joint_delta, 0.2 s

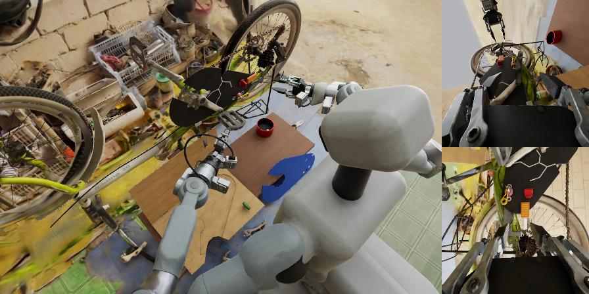R joints -97 42 67 124 -27 21 -21, 473 -316 590, 89 43 -12, 11 6 99, 47. L joints 5 -19 46 -125 27 -10 3, 427 -12 561, 42 -88 -21, 0 23 -97, 79. Camera -18 423 1436, 41 -36 -84, -67 -74 0

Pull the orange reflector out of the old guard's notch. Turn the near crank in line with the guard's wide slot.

R538488452483486495533501 L500500500500500500500501
